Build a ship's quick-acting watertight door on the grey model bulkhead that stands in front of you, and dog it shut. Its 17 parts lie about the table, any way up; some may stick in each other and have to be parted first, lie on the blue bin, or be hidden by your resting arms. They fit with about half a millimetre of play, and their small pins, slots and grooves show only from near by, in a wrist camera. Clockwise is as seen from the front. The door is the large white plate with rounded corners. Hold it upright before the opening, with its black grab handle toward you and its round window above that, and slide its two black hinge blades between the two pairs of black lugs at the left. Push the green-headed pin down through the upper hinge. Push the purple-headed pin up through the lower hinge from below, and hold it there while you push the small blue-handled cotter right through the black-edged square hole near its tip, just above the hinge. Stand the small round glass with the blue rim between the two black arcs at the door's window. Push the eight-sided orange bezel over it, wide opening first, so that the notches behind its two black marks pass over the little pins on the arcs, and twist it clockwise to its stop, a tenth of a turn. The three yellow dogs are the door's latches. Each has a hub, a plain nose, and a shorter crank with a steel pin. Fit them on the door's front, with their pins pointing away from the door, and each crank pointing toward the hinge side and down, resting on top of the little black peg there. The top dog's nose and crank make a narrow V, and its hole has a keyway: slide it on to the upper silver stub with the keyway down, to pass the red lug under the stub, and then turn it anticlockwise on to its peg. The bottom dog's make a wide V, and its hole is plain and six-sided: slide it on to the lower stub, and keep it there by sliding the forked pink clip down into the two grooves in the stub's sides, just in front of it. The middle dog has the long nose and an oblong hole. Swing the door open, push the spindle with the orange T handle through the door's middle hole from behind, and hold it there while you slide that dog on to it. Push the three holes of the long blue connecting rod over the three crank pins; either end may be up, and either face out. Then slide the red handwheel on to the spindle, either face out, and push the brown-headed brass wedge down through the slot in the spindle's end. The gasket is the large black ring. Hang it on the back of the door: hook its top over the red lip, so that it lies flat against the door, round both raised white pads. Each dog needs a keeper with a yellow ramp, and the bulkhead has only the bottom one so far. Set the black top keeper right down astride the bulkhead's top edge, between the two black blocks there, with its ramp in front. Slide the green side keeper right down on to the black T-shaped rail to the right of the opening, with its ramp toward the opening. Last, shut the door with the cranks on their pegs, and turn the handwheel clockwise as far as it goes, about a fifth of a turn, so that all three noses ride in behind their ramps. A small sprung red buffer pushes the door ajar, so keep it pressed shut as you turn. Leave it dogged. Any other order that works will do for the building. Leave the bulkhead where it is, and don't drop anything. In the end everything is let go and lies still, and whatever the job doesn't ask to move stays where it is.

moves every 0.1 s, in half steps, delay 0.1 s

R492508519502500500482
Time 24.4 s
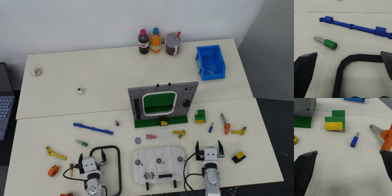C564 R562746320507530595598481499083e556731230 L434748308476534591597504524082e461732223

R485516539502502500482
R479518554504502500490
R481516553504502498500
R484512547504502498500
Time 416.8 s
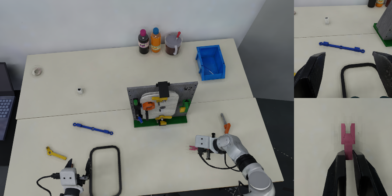C564 R551747311452587506509498600009e582683268 L434713294500533594600499500061e436706206

R472452502512462479493
R475452506514462477493
R477456506518464478493
R477458508520464478493
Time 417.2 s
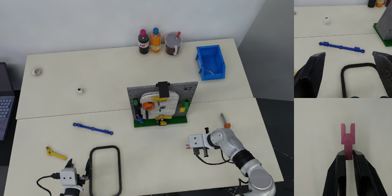C564 R545737312463593503484490598009e580678270 L434713294500533594600499500061e436706206

R479462508520464476493
R483462513522466476493
R483464515524466476493
R484466517524466474493
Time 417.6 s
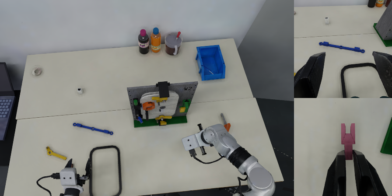C564 R542731314473596507465483592009e578675271 L434713294500533594600499500061e436706206

R486466519524468474492
R488468521526468474493
R488470523526470474492
R486472525528468474493
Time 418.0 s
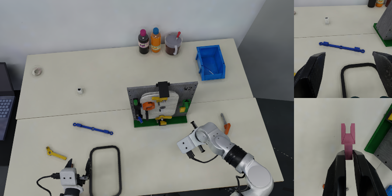C564 R540726317485597516445478581009e576672273 L434713294500533594600499500061e436706206

R486474527528470474492
R485474529530470475492
R485474531531470473492
R483474531531470473492
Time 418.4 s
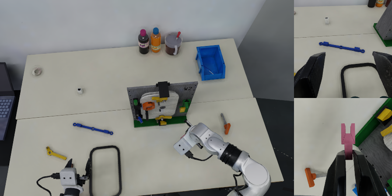C564 R537721321496595531427476564009e573670275 L434713294500533594600499500061e436706206

R481476532530470475492
R481478534532472475492
R477478538534470475492
R474478540534470477492
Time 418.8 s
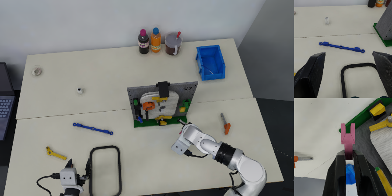C564 R534719327503589546414479546009e570669277 L434713294500533594600499500061e436706206

R472480540534470477492
R468482539534470477492
R464486541534470477492
R462486543536472479492
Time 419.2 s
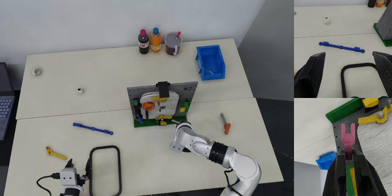C564 R530717332504580559406484529009e566669280 L434713294500533594600499500061e436706206

R460490543536472481492
R460492543538472481492
R456500538536472483492
R459502533531474487492e478526516
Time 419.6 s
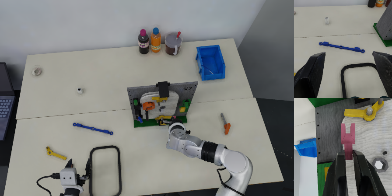C564 R523718337501568573401491510009e562671283 L434713294500533594600499500061e436706206

R465500527527478490492e483524513
R470496521523482492492
R470490517520486496492
R477496512516490495492
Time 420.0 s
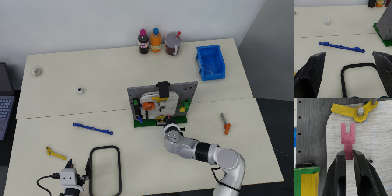C564 R517720341496559581400497497009e558674285 L434713294500533594600499500061e436706206

R479496510514490497492
R481496510512490497492
R481496510512490497492
R479496510512490497492
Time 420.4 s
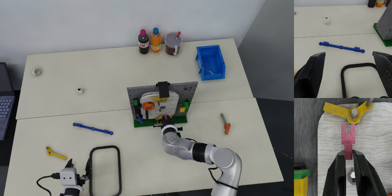C564 R514722342492554584400500491009e557676286 L434713294500533594600499500061e436706206

R483492509510492499492
R491490507508496499492
R493490505506498501492
R493490505506498501492
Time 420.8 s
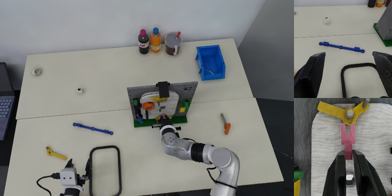C564 R513723342491553584401501489009e556677286 L434713294500533594600499500061e436706206

R494490503506498501492
R494488503506498501492
R496490504
R496494502
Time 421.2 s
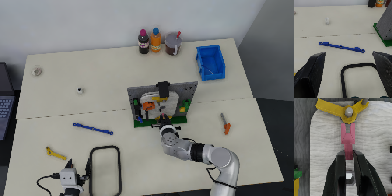C564 R512722342490551585401501488009e555677286 L434713294500533594600499500061e436706206

R498494502
R498496502
hold
hold
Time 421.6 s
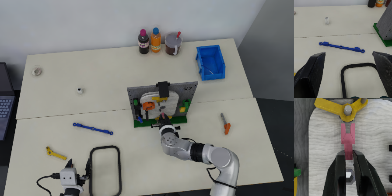C564 R512721343490551586401501488009e555677287 L434713294500533594600499500061e436706206

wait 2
R500506502
R500510502498498500492
R502514502
R504514500
R504512498
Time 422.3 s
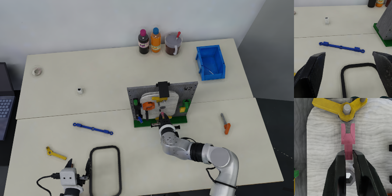C564 R512722343489550586401500487009e555678287 L434713294500533594600499500061e436706206

R502508498
R502508498
R502508498
R502508498
R500506498
R500504498
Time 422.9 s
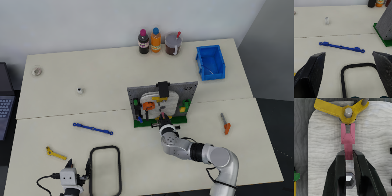C564 R512723343489551585401501487009e555678287 L434713294500533594600499500061e436706206

hold
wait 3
R500506500
R500510500
R500512500
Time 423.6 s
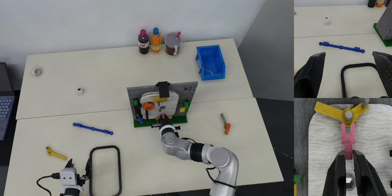C564 R512724343489552585401501487009e555679287 L434713294500533594600499500061e436706206

R500510504
R500506502
hold
hold
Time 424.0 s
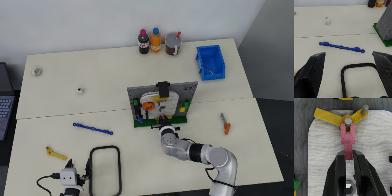C564 R512726343489551585401501487009e555680287 L434713294500533594600499500061e436706206

hold
R502506502498502500492
R502512502
R502512502
R502518498
R502516500
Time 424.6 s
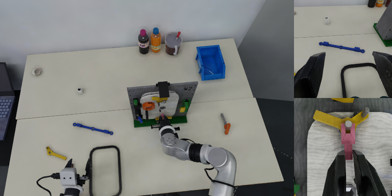C564 R512727343489552585401501487009e554681287 L434713294500533594600499500061e436706206

R502510502
R502506502
R502506500
R502506498
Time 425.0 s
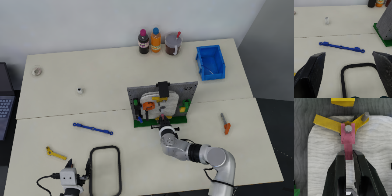C564 R512728343490551585401500488009e554682287 L434713294500533594600499500061e436706206

R502504498
R500506498
R500506498
R502504498
R500504498
R500504498
R502504498
R500504498
R500504498
hold
R500502498500500500517
R500500500500500500517
R500498500500500500513
R495486506
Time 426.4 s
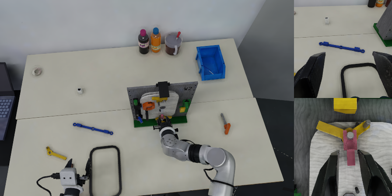C564 R512730343490553584401501488024e554682287 L434713294500533594600499500061e436706206

R497476490
R500466476504500504500
R499456466506500505500
R495452465508500505500
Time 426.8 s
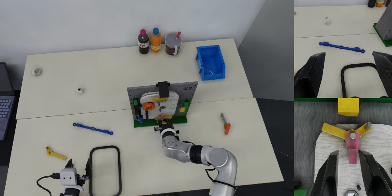C564 R514729340492555583401502489025e555681287 L434713294500533594600499500061e436706206

R492460479507500507500
R492468495507500507500
R492472505507500507500
R495474508508500505500
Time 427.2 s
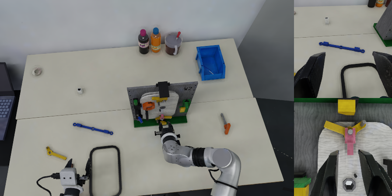C564 R514727335492555583401502488025e557679286 L434713294500533594600499500061e436706206

R495474510508500505500
R493474509508500505500
R493482507506500505500
R498488504
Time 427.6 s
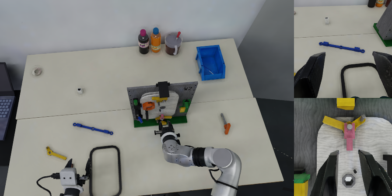C564 R513725336491553584401501488025e557679286 L434713294500533594600499500061e436706206

R498494502
hold
hold
hold
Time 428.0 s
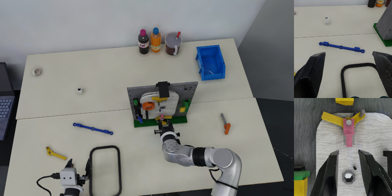C564 R513724337490552585401501488025e558679286 L434713294500533594600499500061e436706206

hold
R512500495497508514500 L490488481502486498465
R529500493494516528500 L479476462504472496465
R533500489491520537500 L483480466508466501478
R525498484490518541500 L487486483509466507500
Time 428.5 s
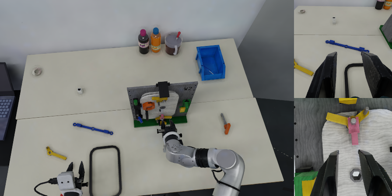C564 R517723336491552585401491495025e561679285 L431711290490532594599498511029e438707203

R520496482490518543500 L492514501507476515500
R522494482492518543500 L495538512506488519500
R522494484492518541500 L491564513500498522500
R522494484492516539500 L491576511492506521500e521516494
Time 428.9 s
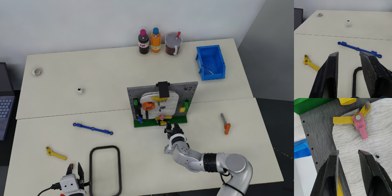C564 R522723334488553584406467507025e567682282 L429714289475526593597504525027e442712203

R515496489494512528500 L495562508491508515500e505498492
R513498489494510528500 L500564504489508507500
R515498487493512532500 L506570505486510501500
R517500489494512528500 L504564502486508501500
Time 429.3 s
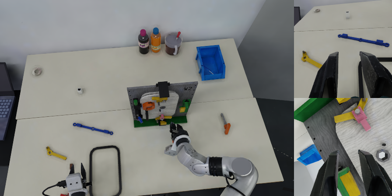C564 R525722332485553583415451516025e572683279 L428725291477530593597512520027e445714202

R515496487493512530500 L510564501484506495500
R519496486493516534500 L514564501485506491500
R527498484492520539500 L520568500483508486500
R524496484492518543500 L522568498485506485500
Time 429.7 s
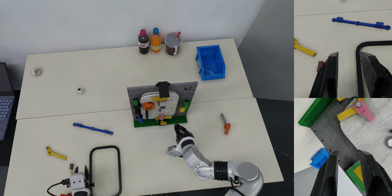C564 R529721330483553583430434527025e576685274 L429739290483542589598509515027e445715204

R525494484492518543500 L524562498485506485500
R525492484492518543500 L524560498485506483500
R522494484492516541500 L518540500491506489500
R522492484492518541500 L512522499495504493500
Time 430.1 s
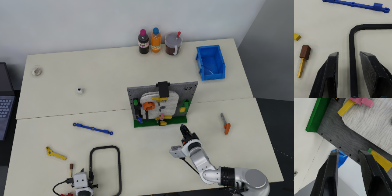C564 R534720328480552583449422536025e580687270 L431748290487549586599502513027e445717205

R524492484492518541500 L508506501
R522492484492518541500 L508500503
R522492484492516541500 L508498503
R520490484494516544500 L508498503
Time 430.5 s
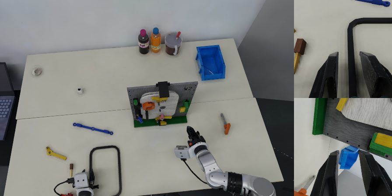C564 R539720325477550584478414545025e585688263 L432750290489551585599501513027e445717205

R520490484494516544500 L506498503
R518488483494516544500 L504496502
R519486486494516542500 L504496502
R519488486494516544500
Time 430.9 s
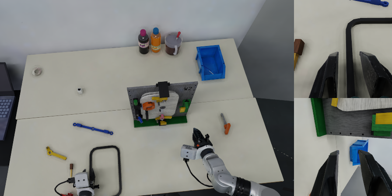C564 R543719322476548584502413550025e588688257 L433750290489551586599501512027e445717205

R519486488494516544500
R521484490494516544500
R523486490494518544500
R523484490494518544500e508494459
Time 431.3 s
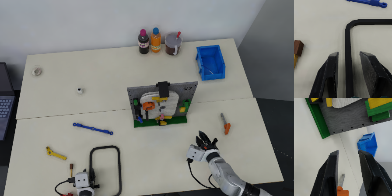C564 R547719319473546585528420552025e590685249 L433749290490550586599501512027e445717205

R521480492498518544500e508506459
R523478492498518542500
R523478492498518542500
R523480492496518544500
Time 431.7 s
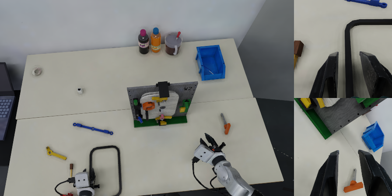C564 R552717317472541587557434549025e591687241 L433749290490550586599501512027e445717205

R525488488494518542500
R525492486492518541500
R525494484490518541500
R524496484490516541500
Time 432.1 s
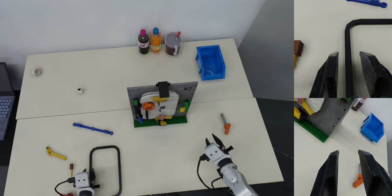C564 R557715316474537589575449543025e591692235 L433749290490550586599501512027e445717205

R525498484490516541500
R527498484490518541500
R517502487492512527500
R513502487492510525500
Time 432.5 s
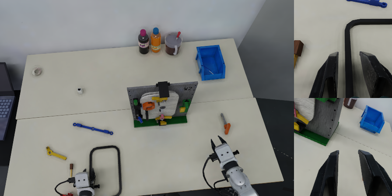C564 R561713314475534591589470536025e590696229 L433749290490550586599501512027e445717205

R515506487490510525500
R517506485490510527500
R511508489492506517500
R509508489492506517500
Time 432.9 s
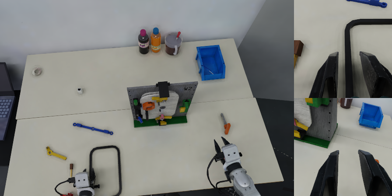C564 R564712313476532592594485530025e589698227 L433749290490550586599501512027e445717205

R511508487492508519500
R515508485490510523500
R513508487490508521500
R507508491493504513500
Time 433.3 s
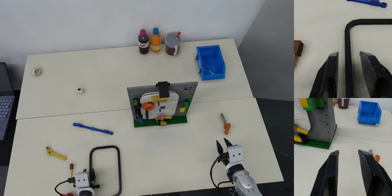C564 R566712312477532592596495526025e589699225 L433749290490550586599501512027e445717205

R503510492495502508500
R501512492
R501510492
R499510494e503486494
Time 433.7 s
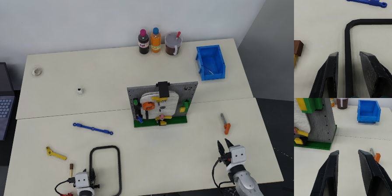C564 R567712312477531592597499525025e588699224 L433749290490550586599501512027e445717205

R499510494
R498506496
R500504498
R500504498
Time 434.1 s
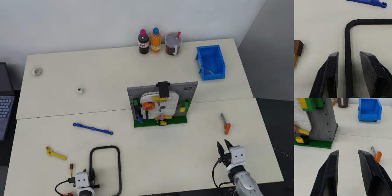C564 R566713311476532592597500525025e589698224 L433749290490550586599501512027e445717205

hold
hold
hold
hold
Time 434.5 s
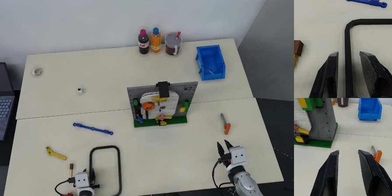C564 R566713311476533592597500525025e589698224 L433749290490550586599501512027e445718206

L496510518
L495518532
L493522530
L492524519
L492522517
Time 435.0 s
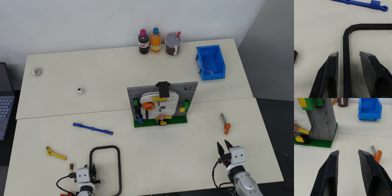C564 R566713311476533591597500525025e589698224 L433751295491549586599500511027e445720210

L492518517
L495516516498500500500
L495512514
L495510512
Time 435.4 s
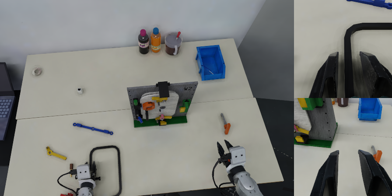C564 R566713311476533591597500525025e589698224 L432754298490551586599500511027e444721213

L495508512
L495508514
L495506512
L497504506
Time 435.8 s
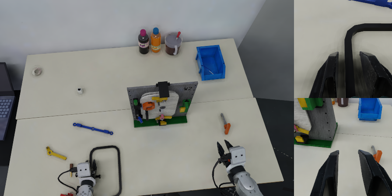C564 R566713311476533591597500525025e589698224 L432755300491551586599499511027e444722216

hold
hold
L498498502
L498498502
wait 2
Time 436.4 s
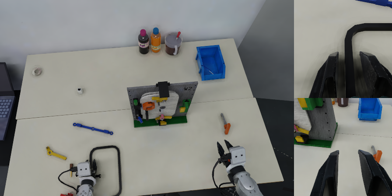C564 R566713311476533591597500525025e589698224 L432756301491551586599500511027e444722216

hold
L498500502500500500473
L500500500500500500473
L500500500500500500487
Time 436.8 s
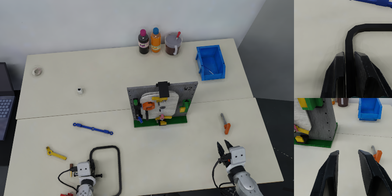C564 R566713311476533591597500525025e589698224 L432756301490551586599500511011e444722216

L500500500500500500491
L500500500500500500491
L500500500500500500491
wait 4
L500486500
L500470500
L502458498
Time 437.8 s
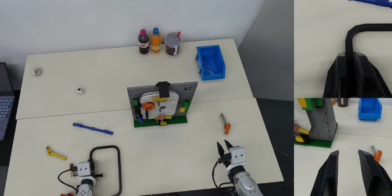C564 R566713311476533591597500525025e589698224 L432754301491551586599501510010e443722216

L502454500
L502470500
L500484500
L500494498
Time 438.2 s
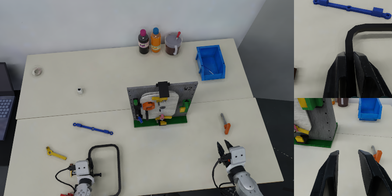C564 R566713311476533591597500525025e589698224 L432749301491551586599501511010e442721216

L500496500
hold
hold
L527500508
